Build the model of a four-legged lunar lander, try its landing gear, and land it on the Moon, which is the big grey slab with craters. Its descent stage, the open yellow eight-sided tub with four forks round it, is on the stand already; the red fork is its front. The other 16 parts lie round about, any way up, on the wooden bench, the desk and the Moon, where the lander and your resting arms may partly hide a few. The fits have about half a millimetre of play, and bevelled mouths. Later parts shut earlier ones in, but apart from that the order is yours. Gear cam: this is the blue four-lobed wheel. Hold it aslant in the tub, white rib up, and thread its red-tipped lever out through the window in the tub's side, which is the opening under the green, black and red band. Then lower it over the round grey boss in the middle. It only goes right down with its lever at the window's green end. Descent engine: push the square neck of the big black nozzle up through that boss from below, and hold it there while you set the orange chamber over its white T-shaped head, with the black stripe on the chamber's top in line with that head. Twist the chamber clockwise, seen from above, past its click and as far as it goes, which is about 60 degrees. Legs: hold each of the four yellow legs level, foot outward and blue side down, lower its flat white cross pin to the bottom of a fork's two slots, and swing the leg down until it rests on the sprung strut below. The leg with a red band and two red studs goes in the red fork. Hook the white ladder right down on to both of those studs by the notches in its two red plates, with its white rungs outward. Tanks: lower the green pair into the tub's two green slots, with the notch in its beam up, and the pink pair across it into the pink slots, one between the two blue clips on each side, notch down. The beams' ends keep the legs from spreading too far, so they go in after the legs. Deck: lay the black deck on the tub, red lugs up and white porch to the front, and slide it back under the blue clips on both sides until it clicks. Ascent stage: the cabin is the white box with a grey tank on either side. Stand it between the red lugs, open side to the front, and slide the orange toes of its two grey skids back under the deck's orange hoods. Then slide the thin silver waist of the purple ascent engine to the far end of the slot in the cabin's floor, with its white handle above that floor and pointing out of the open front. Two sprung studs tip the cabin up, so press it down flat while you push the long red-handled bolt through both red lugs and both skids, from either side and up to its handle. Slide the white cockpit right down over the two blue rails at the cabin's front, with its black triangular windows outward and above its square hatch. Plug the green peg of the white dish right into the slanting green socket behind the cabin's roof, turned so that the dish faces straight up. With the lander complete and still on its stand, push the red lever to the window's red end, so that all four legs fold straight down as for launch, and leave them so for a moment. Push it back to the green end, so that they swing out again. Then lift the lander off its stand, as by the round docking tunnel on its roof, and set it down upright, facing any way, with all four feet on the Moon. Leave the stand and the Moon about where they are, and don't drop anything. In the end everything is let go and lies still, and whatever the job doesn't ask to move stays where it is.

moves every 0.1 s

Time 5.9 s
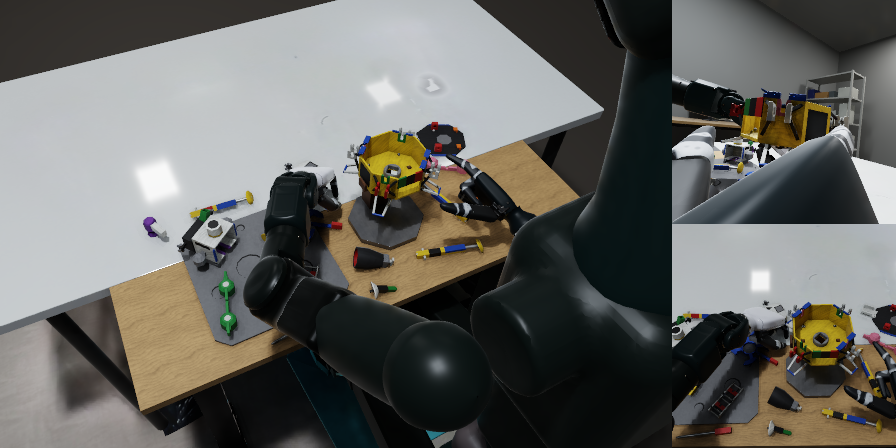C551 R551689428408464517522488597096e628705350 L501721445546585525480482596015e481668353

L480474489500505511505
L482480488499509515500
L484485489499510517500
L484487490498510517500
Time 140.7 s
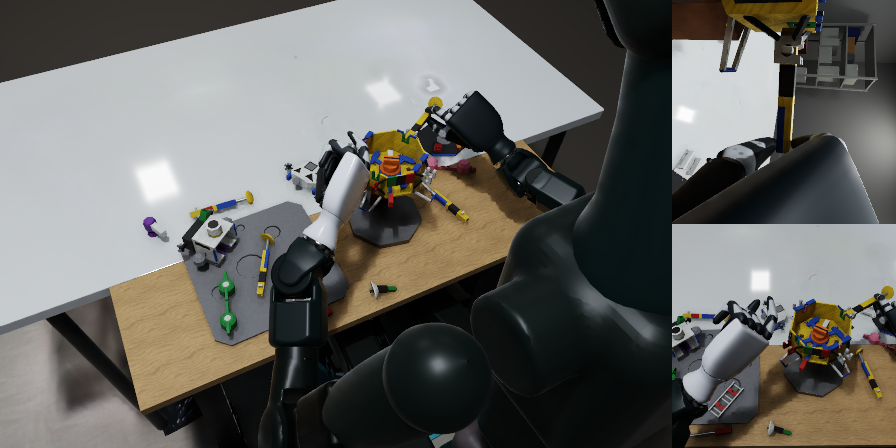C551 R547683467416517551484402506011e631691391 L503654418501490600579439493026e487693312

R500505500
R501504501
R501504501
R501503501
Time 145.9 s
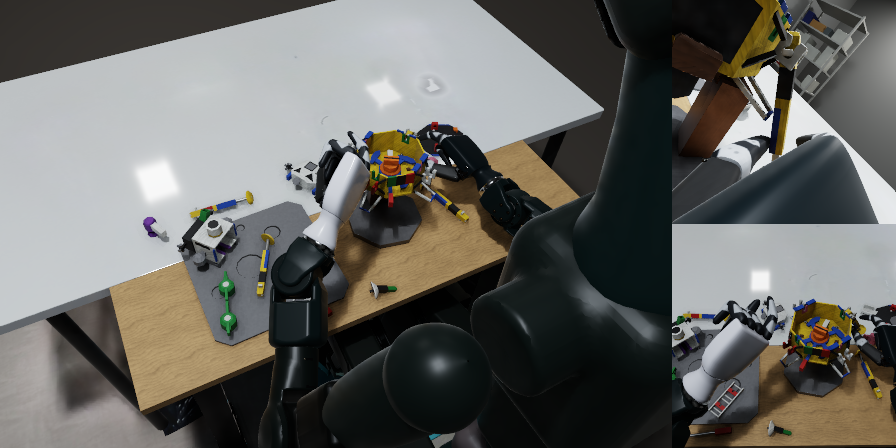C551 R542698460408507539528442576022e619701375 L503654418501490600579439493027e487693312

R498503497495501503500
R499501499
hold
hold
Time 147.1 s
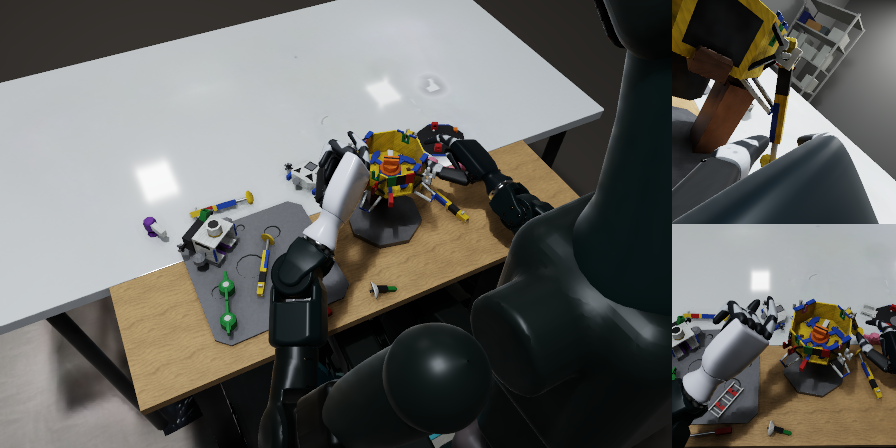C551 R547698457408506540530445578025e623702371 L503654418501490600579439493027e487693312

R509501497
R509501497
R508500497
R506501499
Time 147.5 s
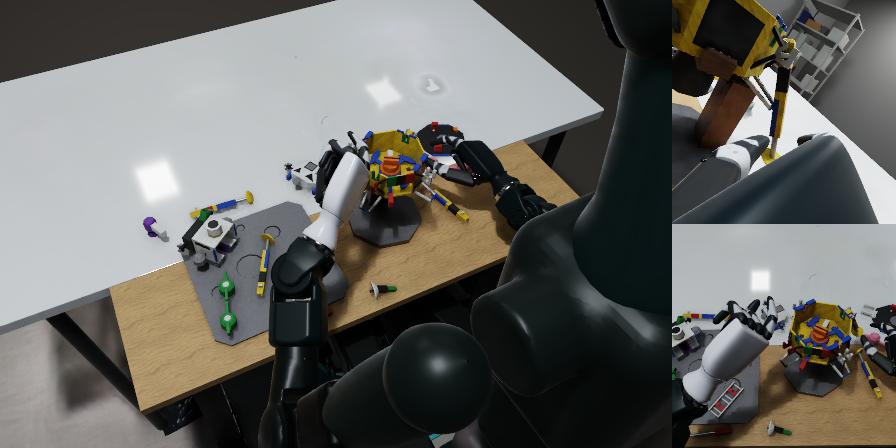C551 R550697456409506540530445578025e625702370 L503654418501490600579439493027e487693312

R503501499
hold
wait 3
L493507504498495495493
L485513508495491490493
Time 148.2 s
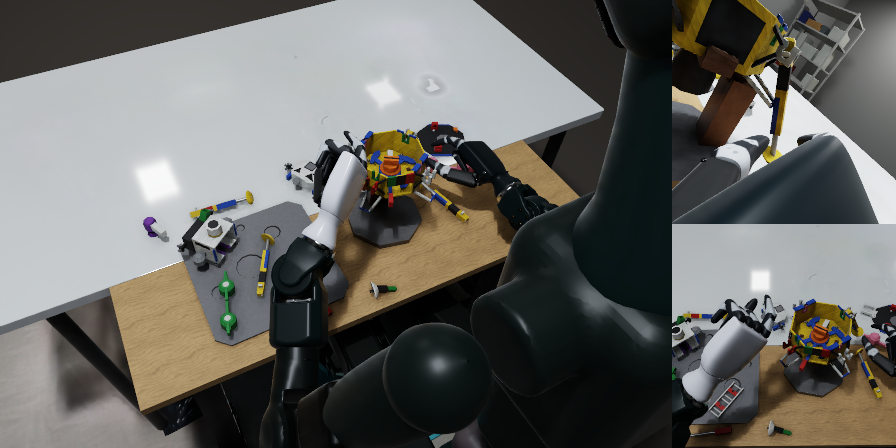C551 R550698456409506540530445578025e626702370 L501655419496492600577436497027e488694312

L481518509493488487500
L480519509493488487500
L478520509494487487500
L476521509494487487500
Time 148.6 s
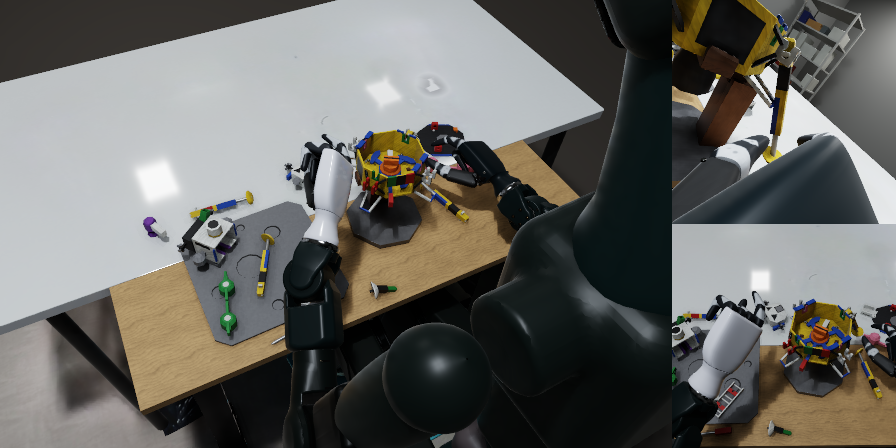C551 R550698456408506540530445578025e626702370 L492662423479503598564424516026e495696313

L477522510493488487500e510503505
L478522510493489487500e507501507
L479522510492489488500
L478521510492489487500
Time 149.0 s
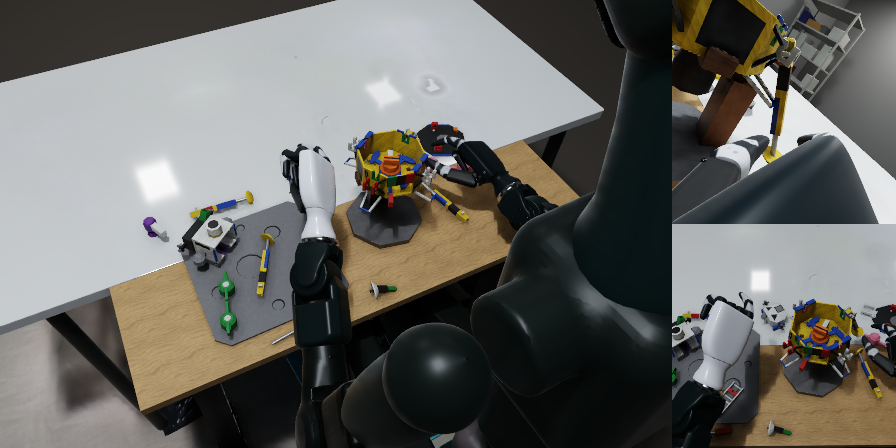C551 R550698456408506540530445578025e626702370 L483671426464519591546418535026e500697315

L479521510493490486500
L478522510493489487500
L479524511492489487500
L480524512492490486500
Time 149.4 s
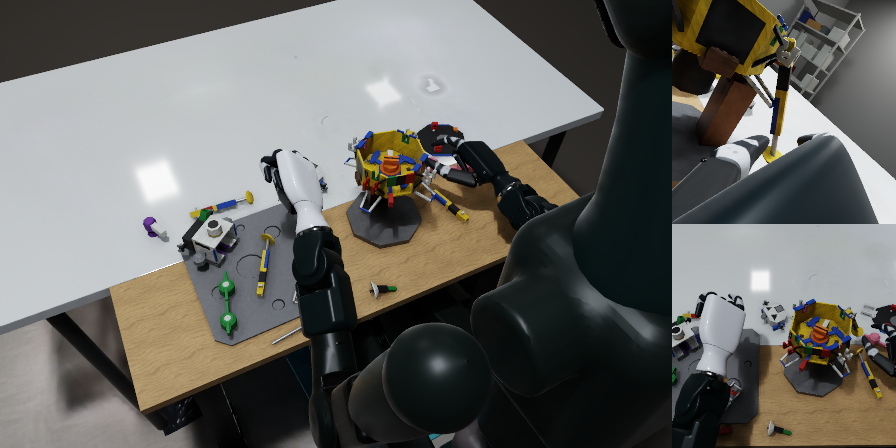C551 R550698456408506540530445578025e626702370 L473681430455536582524417550026e504697321

L479523512492491486500
L478523511491491487500
L477523511491491487500
L478523512491492486500
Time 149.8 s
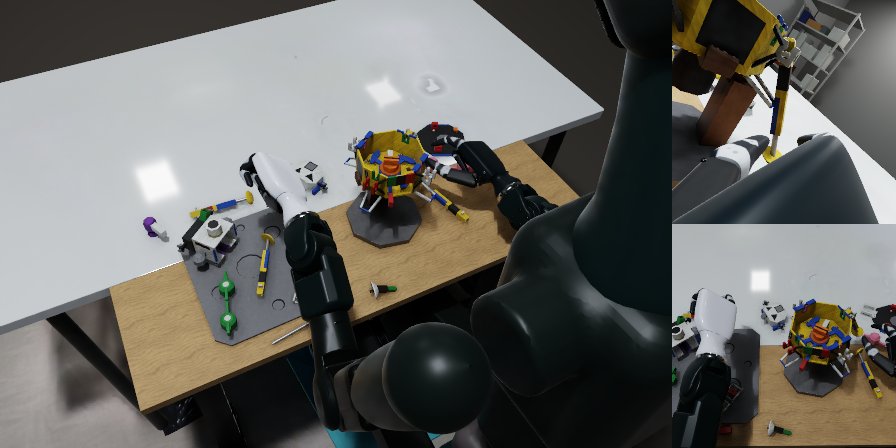C551 R550698456408506540530445578025e626702370 L464692433454555570502422563026e505695329

L478523512491492487500e490488525
L477523512490492488500e487486525
L486512508494495493500
L485511508495495493500
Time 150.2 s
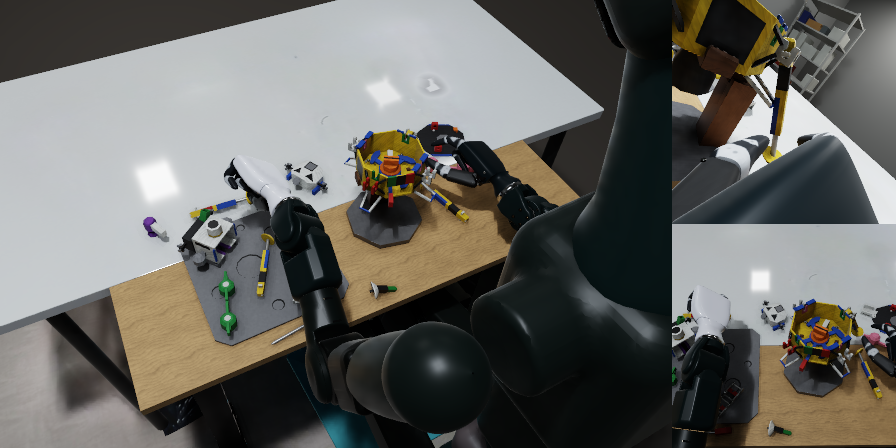C551 R550698456408506540530445578025e626702370 L457700436457568559486430570026e503692336

L484518509494495490500
L485517508494496492500
L490512509496498495500
L492513508497498496500
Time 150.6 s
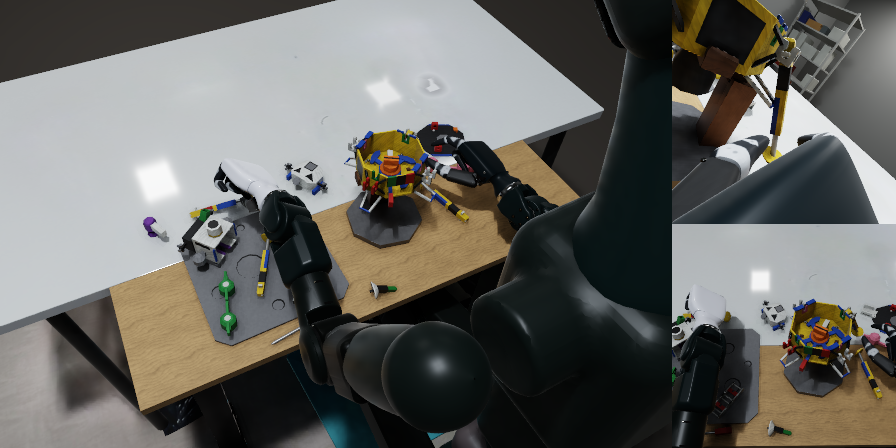C551 R550698456408506540530445578025e626702370 L452708439461577550475439575026e500688342

L493513507498498496500
L495510506499499497500e492493507
L496505505e492495504
L496504504
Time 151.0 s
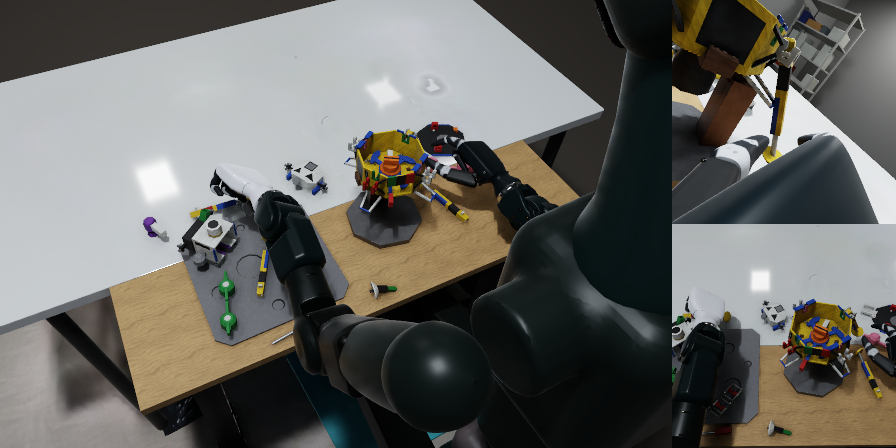C551 R550698456408506540530445578025e626702370 L450712440464580548471441576026e498685344

L497504504
L498506504
L498505503
L498505503
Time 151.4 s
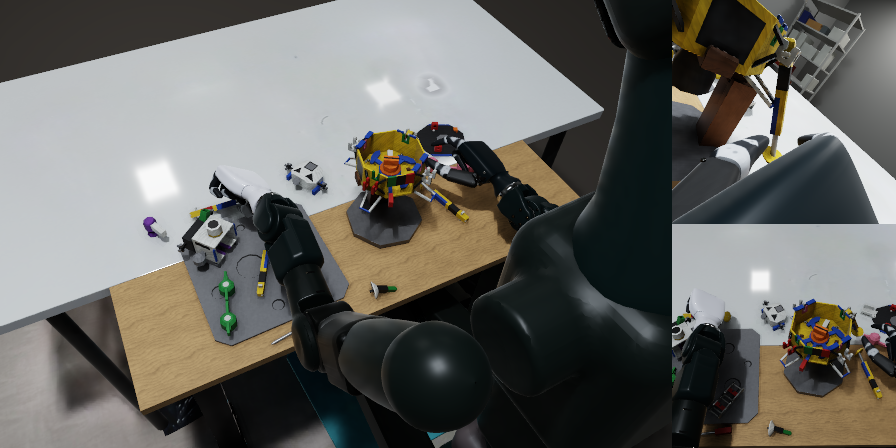C551 R550698456408506540530445578025e626702370 L449715441464580548471441576026e498685345

L498504503
L499502502
L500499502
L500498502
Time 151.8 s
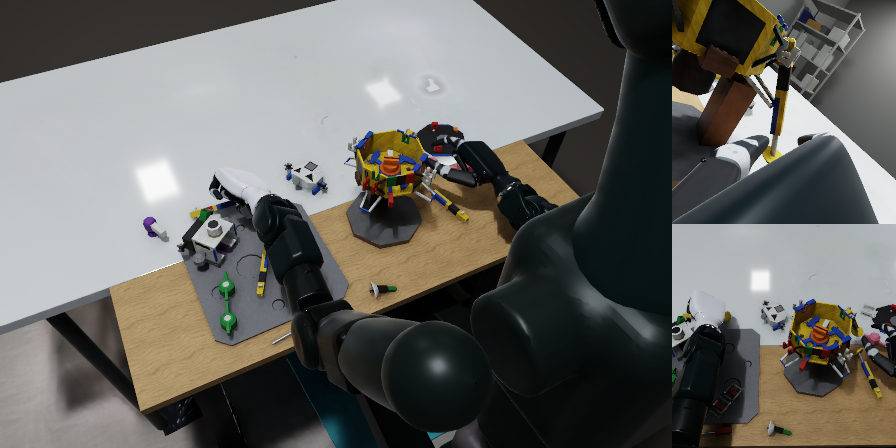C551 R550698456408506540530445578025e626702370 L449716442464580548471441576026e497684346

L500498502
L500498502
L500498501
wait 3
L498505503
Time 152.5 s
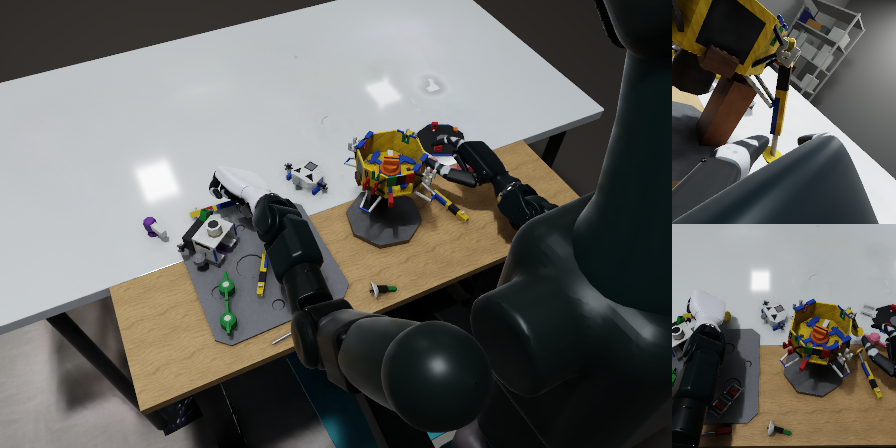C551 R550698456408506540530445578025e626702370 L449716442463579549471441575026e497684346

L496509505
L496510505
L497506504
L497504504
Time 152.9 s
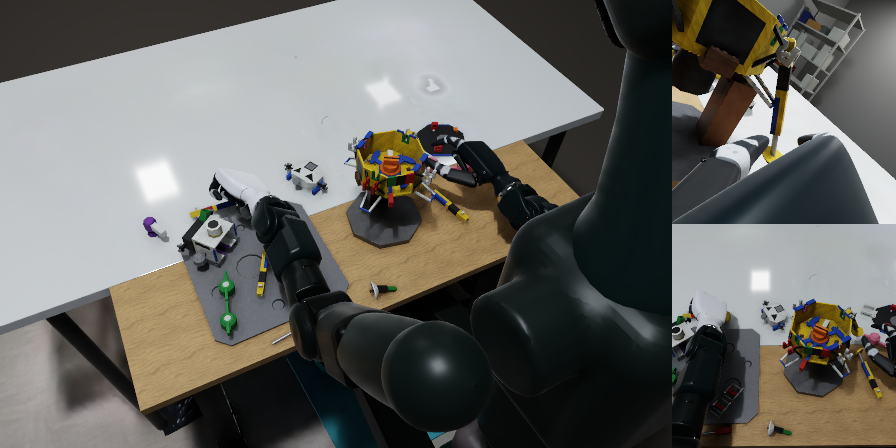C551 R550698456408506540530445578025e626702370 L448719444464579549472441576026e497682349

L497504504
L497506503
L497506503
L497506503
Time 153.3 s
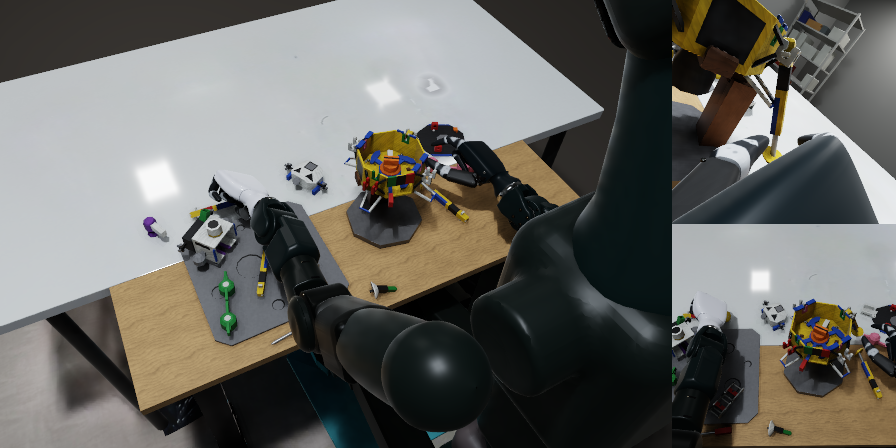C551 R550698456408506540530445578025e626702370 L447721445463579549472441576026e496680351

L498502502
hold
hold
hold
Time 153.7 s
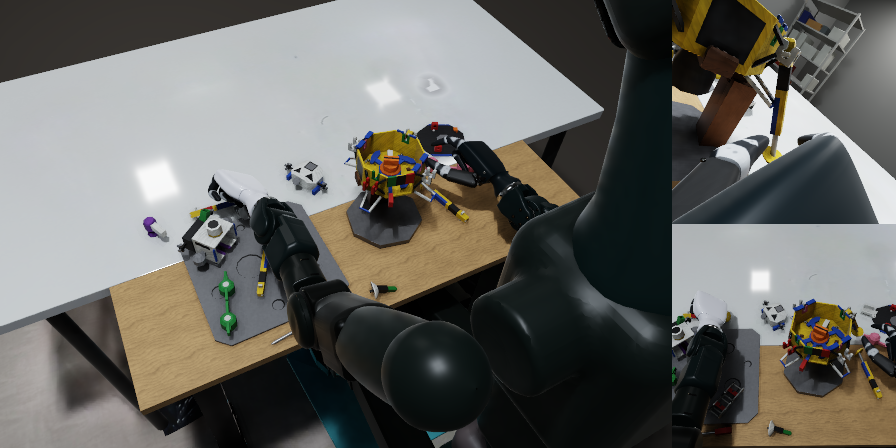C551 R550698456408506540530445578025e626702370 L446722446463579549472441575026e496679351

L500502500500499499478
L502503500499500499478
L502502501500500500495
L501501501500500500495
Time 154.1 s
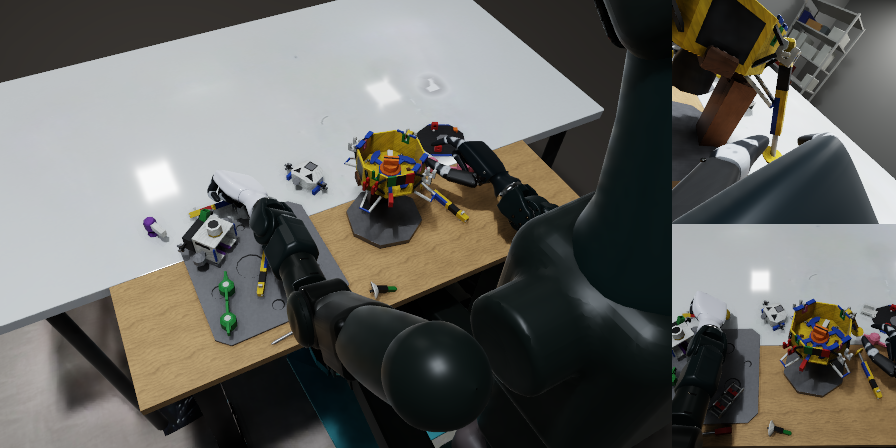C551 R550698456408506540530445578025e626702370 L446722446463579548471441575011e496679352

L501502500500500500495
hold
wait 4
R505492493502499501496 L500490499
R510484486504498502500 L501479498
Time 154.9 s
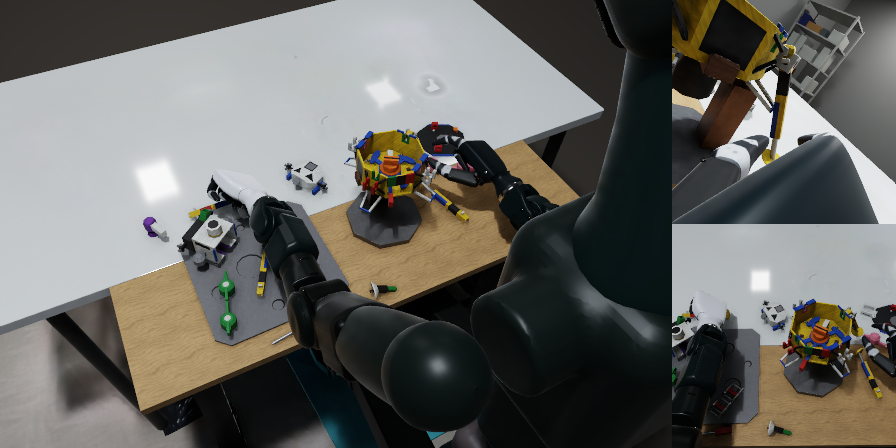C551 R551695454408505539530443577025e627702369 L446720445464580548471441575011e496680351

R515477476507498503500 L506468501507500496495
R519475470508497504500 L511463504514499493495
R514470462510496505500 L513465501516498492495
R510467459512495506500 L516469500516499491495
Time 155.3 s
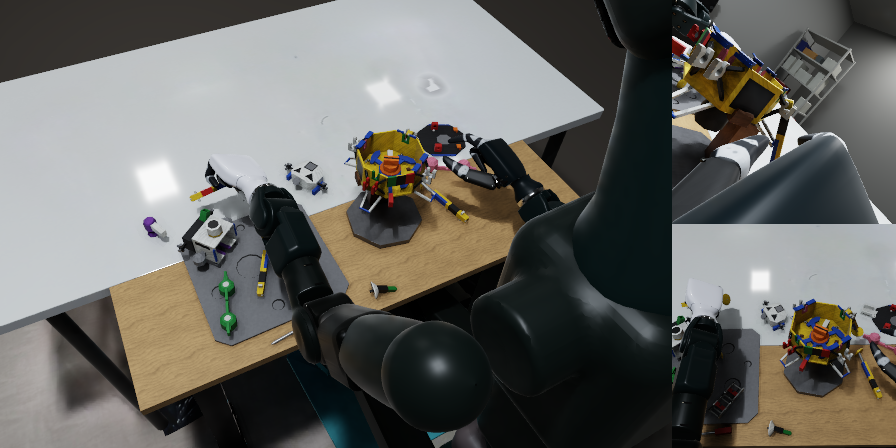C551 R555683443406493534530436571025e634702362 L450706447470573561464432563011e499684347

R502465457513494508500 L519471499516500490495
R498465457512494509500 L519470497516500490495
R493465458511494510500e507499490 L521469495515501489495
R490463458511493511500e504499495 L522469494515502489495
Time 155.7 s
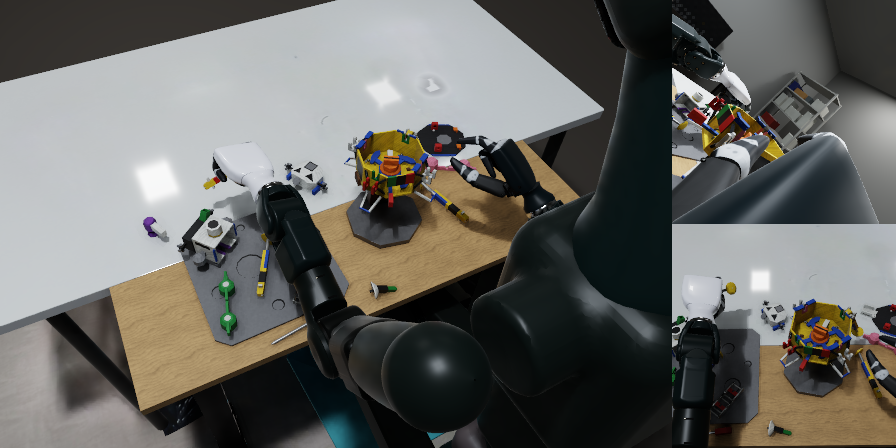C551 R553668425406475522533429562025e636703356 L457693446481561577454425548011e504688344

R486463461512493512500 L522468492515502489495
R485461465512494513500 L524469490514503489495
R476463464510493514500 L526468488514504489495e512510487
R472461464510493516500e475503512 L527468487514504488495e511509486
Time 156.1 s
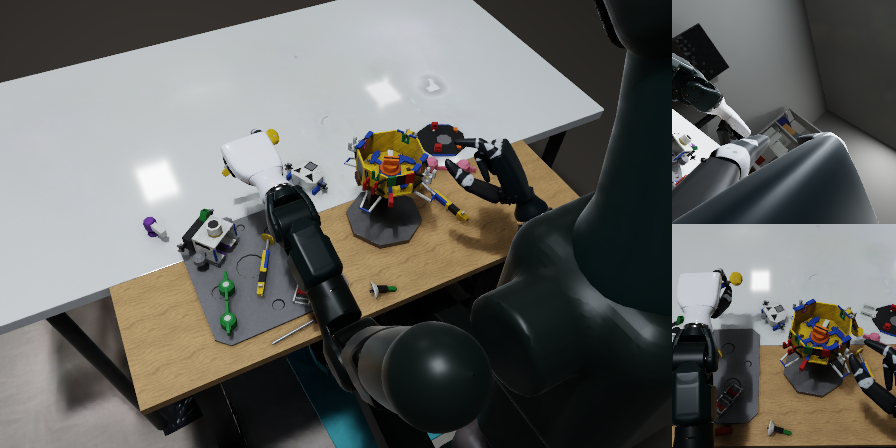C551 R547655411410458509540426554025e631704356 L466680442494546589443426535011e510691340

R470468472508494514500e473502518 L525472486512504490495
R470475482508495511500 L523476486510505492495
R473481489506497509500 L521480488508505493495
R472483489504497507500 L520479486508505492495
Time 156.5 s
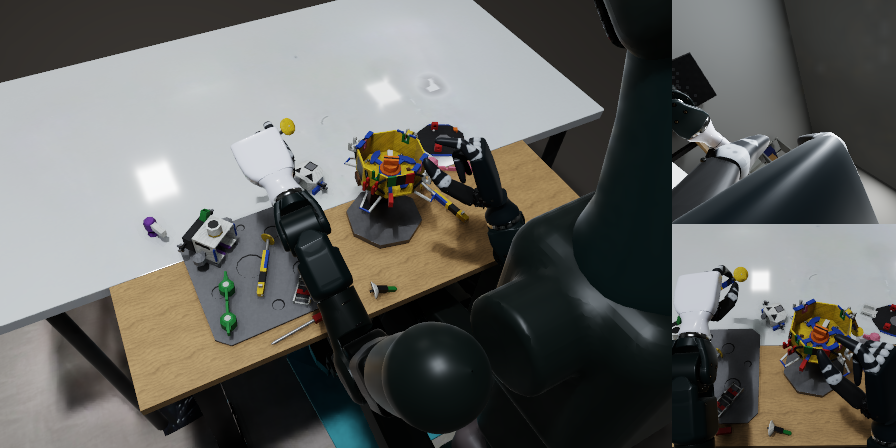C551 R536647404416446499546427550025e622704361 L474670438505534594436429529011e514693337

R473483489503497506500e474498516 L521477484509505491495
R477485491503497505500e479497517 L519479486508504493495e502506488
R482487496502499503500 L521480485507505493495e499506486
R485488499 L523480483507507494495
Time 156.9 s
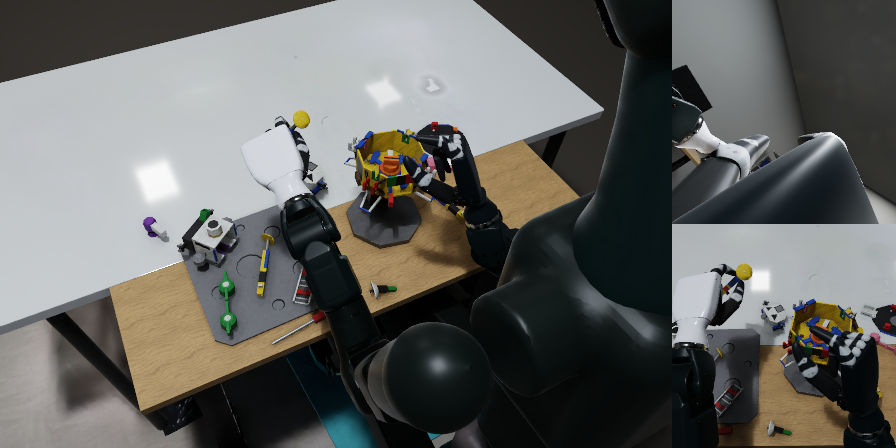C551 R529642400419442495548428550025e614704365 L482661432515521597429434525011e516695333

R486489498 L521480482507506494495
R491493498 L522481482507506494495
R496496500e497499505 L525479481507507493495
R498499501e500499505 L524479480507507492495e501505487
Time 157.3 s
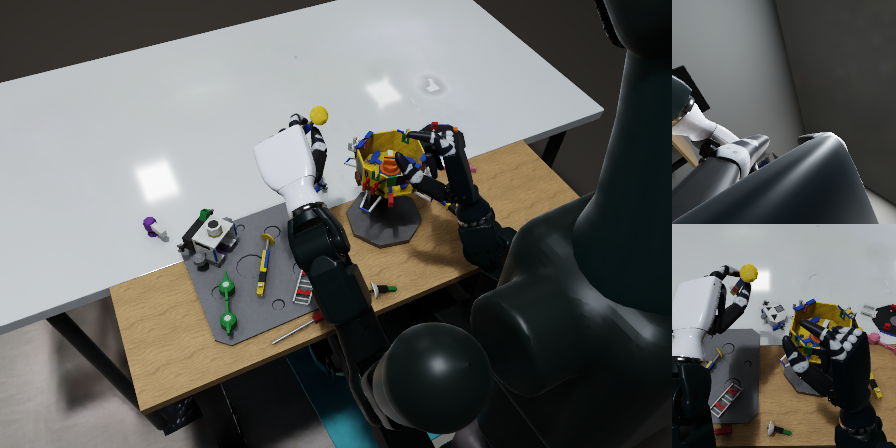C551 R526640400419441494549428550025e611703365 L491653425525509596425439526011e519697330

L524479479507507493495e499505485
L524481478506508495495
L524481478506508494495
L523481477506508494495
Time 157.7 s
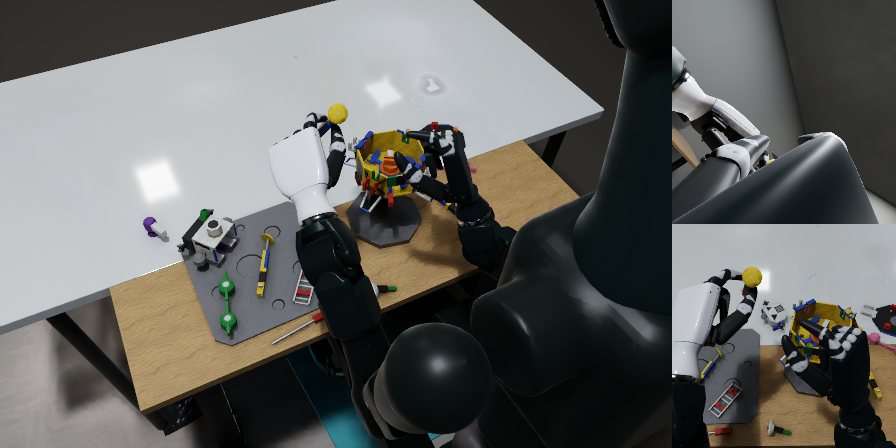C551 R526640400419441495549428549025e611703366 L498646418534499594423443528011e520698326

L523481476506508493495
L521482476506507494495
L523484476506508494495e505504487
L524486476505509494495e504504487
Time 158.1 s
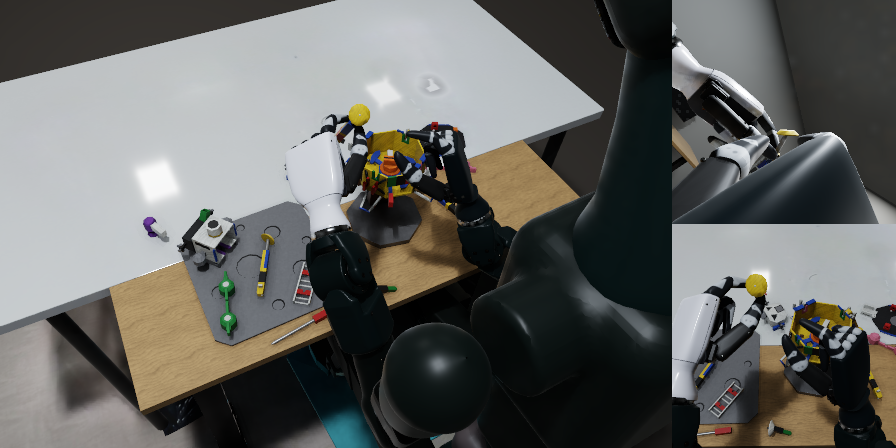C551 R526640400419441495549428549025e611703366 L508637408546486588421449533011e523699322

L522489479504508496495
L512494487502505498495
L511496490502505498495
L512496489502505497495
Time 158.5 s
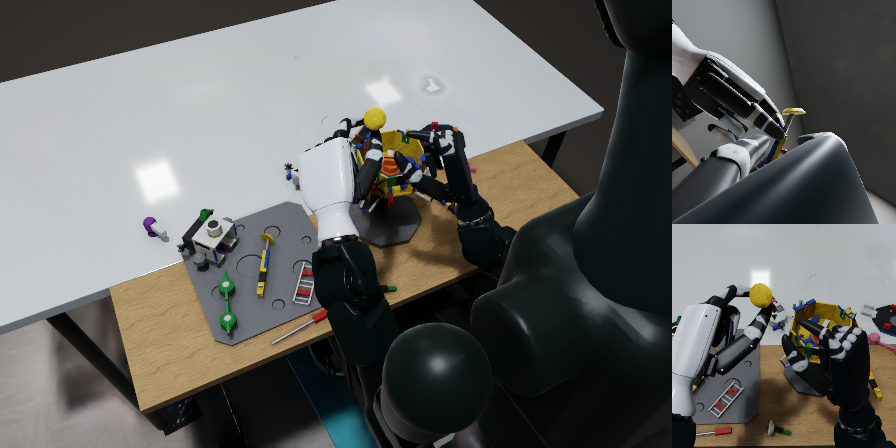C551 R526640400419441495549428549025e611703366 L513635403551480583421451537011e524700320

L511496488502505497495
L511496490502505497495
L508498493501503498495
L507501494502504497495
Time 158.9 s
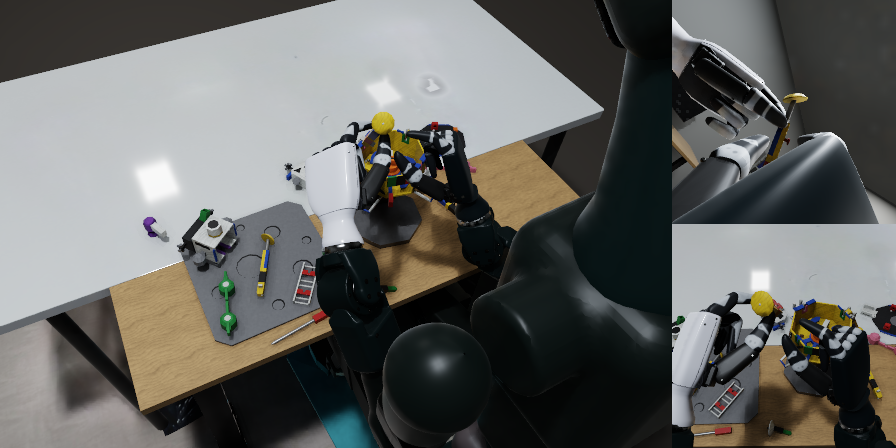C551 R526640400419441495549428549025e611703366 L516633399555476580421453540011e526700317

L508503495502505495495
L506506496502505495495
L506506497502505495495e497503485
L504506497501504496495e493503486
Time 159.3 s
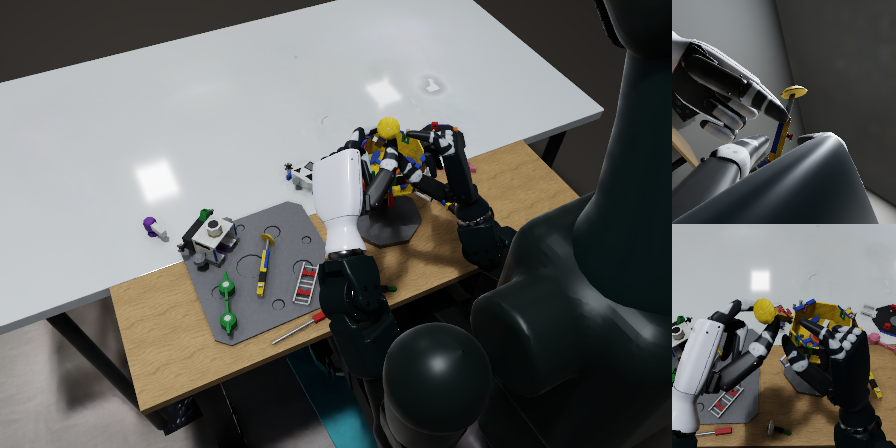C551 R526640400419441495549428549025e611703366 L518634398558468575421457544011e527701314

L504505498499503498495
L502503499
hold
L502500499
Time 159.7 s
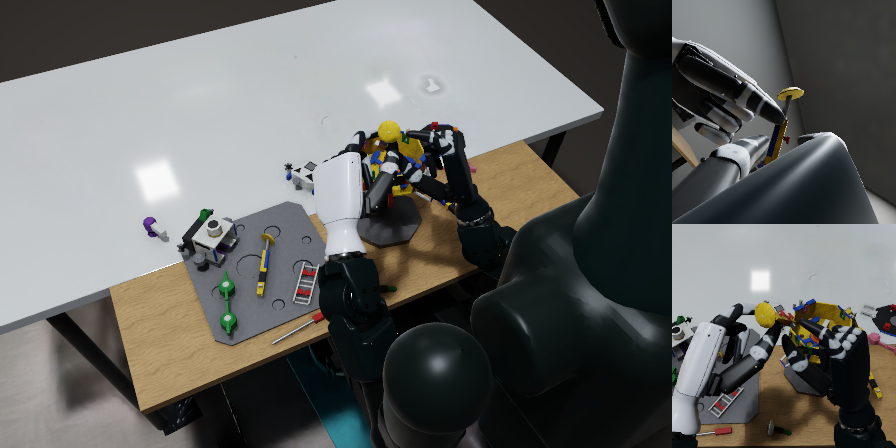C551 R526640400419441495549428549025e611703366 L519635398559468574421459545011e526701312

L502499499
L502499499
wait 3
R497498498500503503500
R494497496499506506500
R490495493498507508500
R489492492497506509500
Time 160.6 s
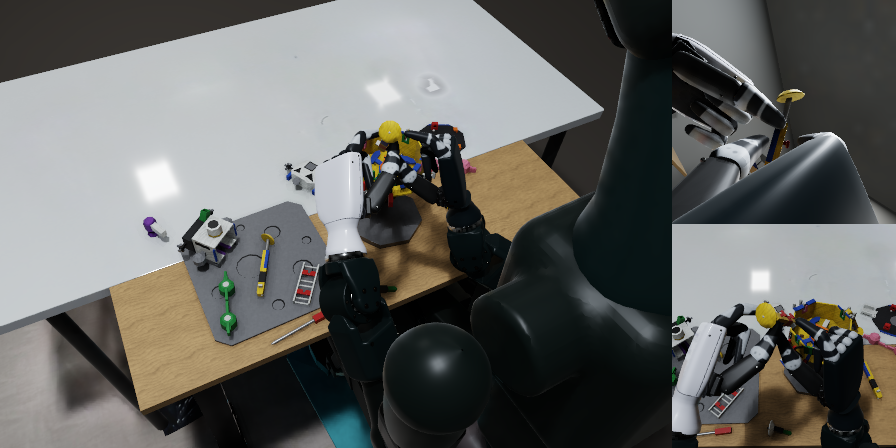C551 R524639399424435501558432545025e605703363 L519635398559468574421459545011e526701312

R489492495497503506500
R489492497498501502500e487497503
R490492499e492497509
R492491500
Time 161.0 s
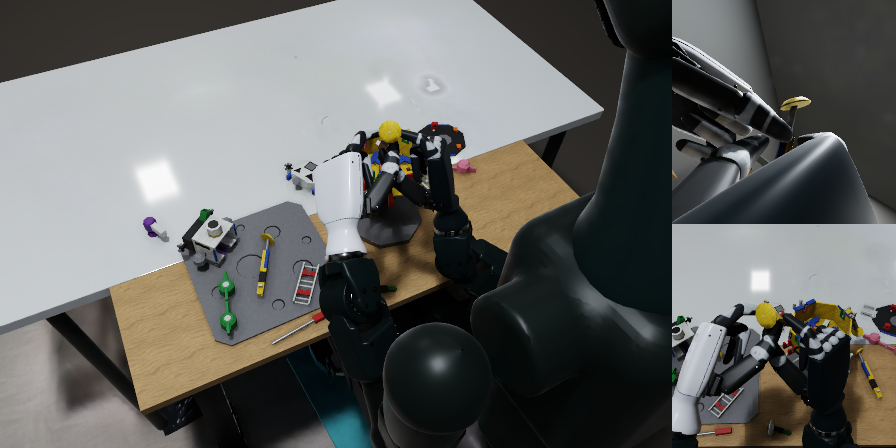C551 R520637398426433504561435545025e600702362 L519635398559468574421459545011e526701312

R495494501
R498497500
hold
hold
hold
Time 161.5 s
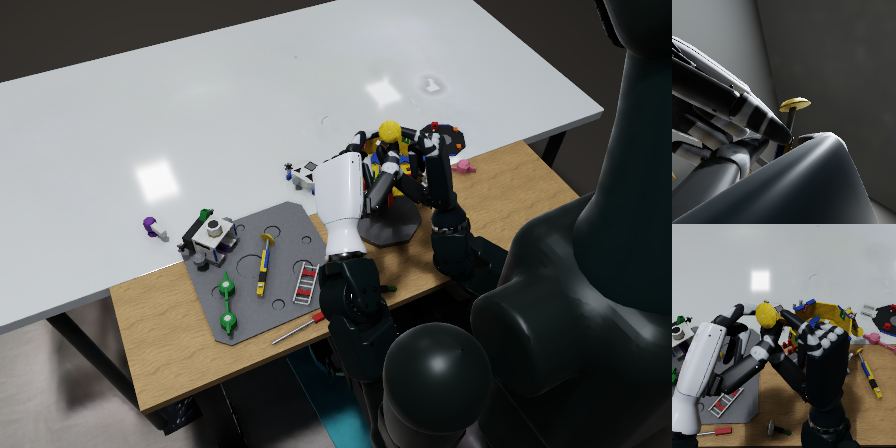C551 R519636398426433504561435545025e599702363 L519635398559468574421459545011e526701312

R499500500500500500476
R499500500500500501476
R499500500500500500494
R499500500500500500494
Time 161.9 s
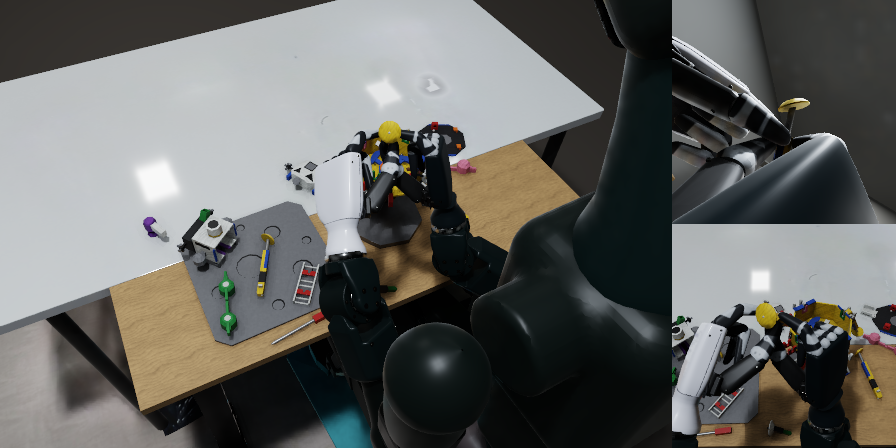C551 R519636398426433504562435545012e599702363 L519635398559468574421459546011e526701312

R500499499500500500494
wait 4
L500500500500500501524
L500500500500500501524
L500500500500500500514
L500500500500500500505
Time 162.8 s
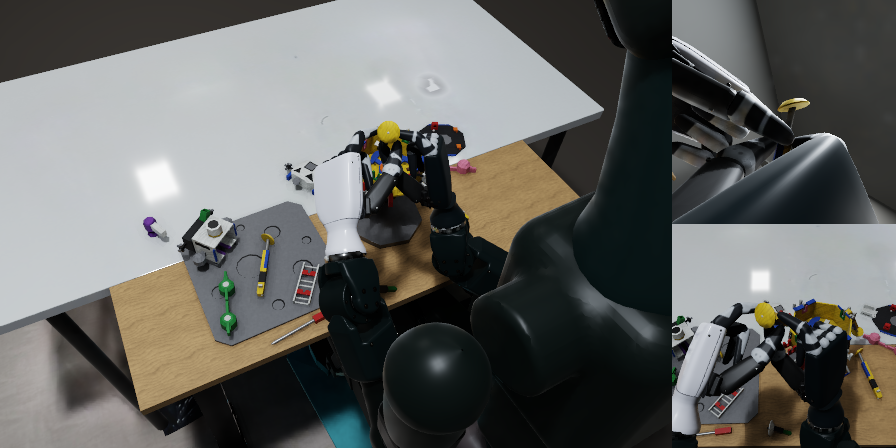C551 R519636398426433504561435545012e599702362 L519635398559469574421459545022e526701312

hold
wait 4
L498500497
L496499494501499501500
L492499490
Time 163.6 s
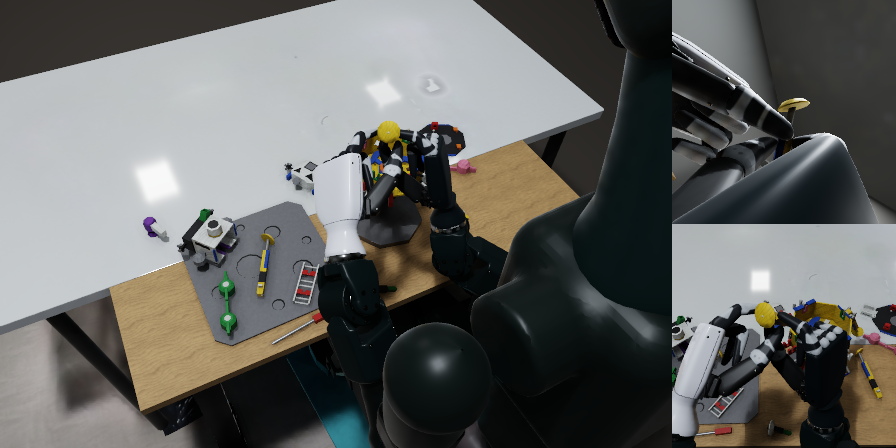C551 R519636398426433504561435545012e599702362 L519635397560468574422458545022e525701311

L490500488
L491501491
L493501492
L494501492
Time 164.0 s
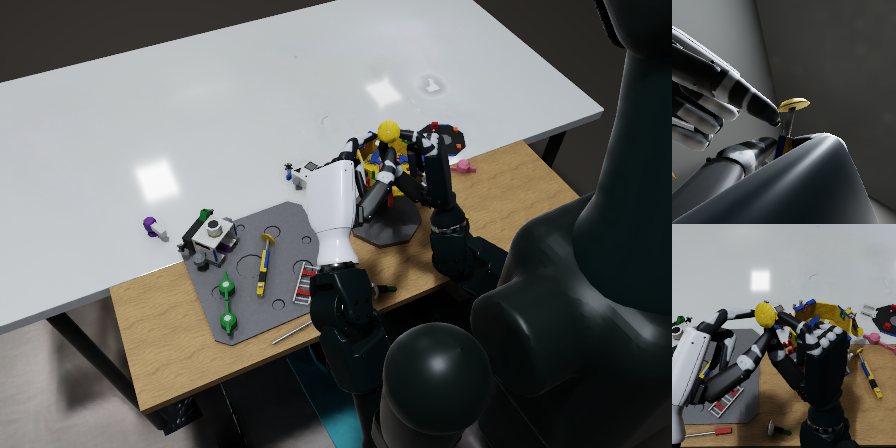C551 R519636398426433504561435545012e599702362 L516634393560468574422457545022e523701309

L494501493499500499500
L495502494
L495501493
L494501493
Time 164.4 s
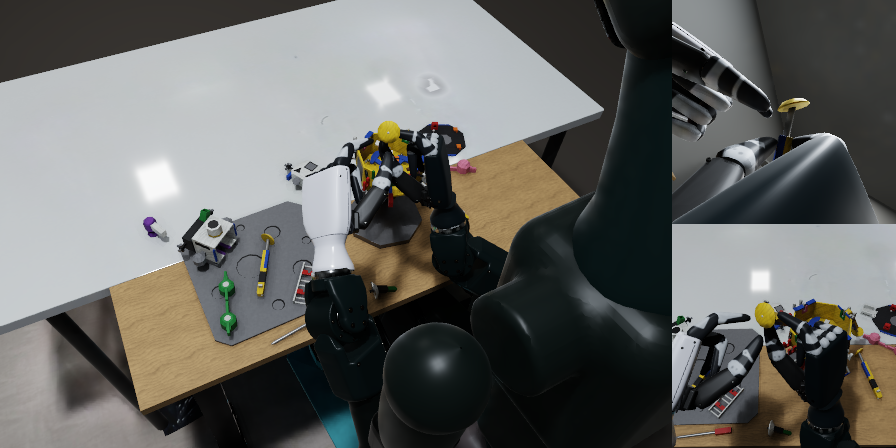C551 R519636398426433504561435545012e599702362 L515634390560468573422458545022e521702307

L495501495
L497502498
L499502500
L499501500
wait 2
R502503504506503495494 L491509502
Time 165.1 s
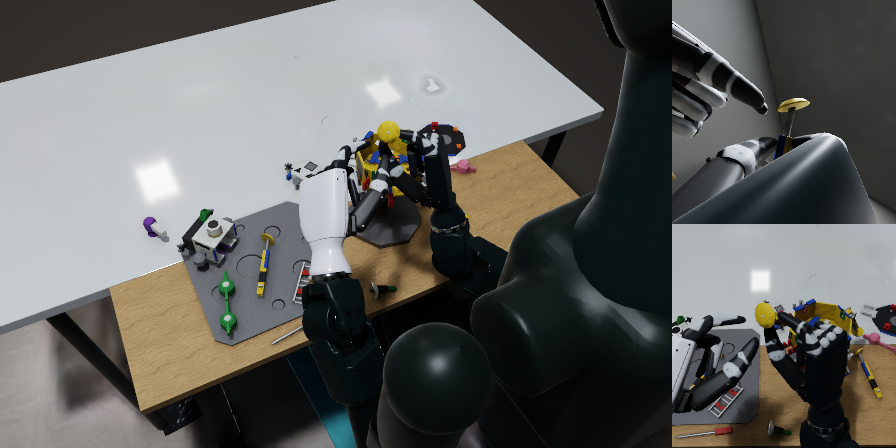C551 R519636398426433504561434544012e600702363 L514634389560468573422458545022e520702305

R505505507512505491494 L482516504498501500500
R503511508514506488494 L471523505
R499515506514506488494 L466523502
R498513504510504491494 L473518501
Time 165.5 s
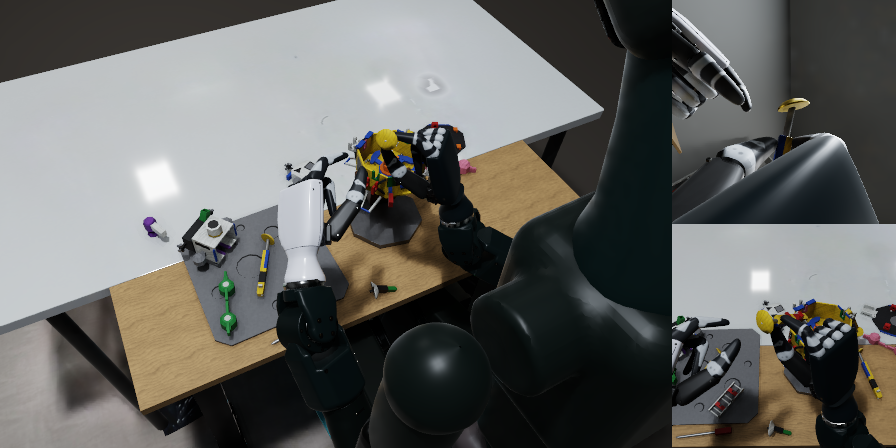C551 R520639400418443500554421528012e605702369 L505642390561469573422458547022e514701301

R495515504510504490494 L472516499500498500500
R493519502513505488494 L470514496501498500500
R491523502515506487494 L477511498
R491525504515507487494e509498509 L489506499
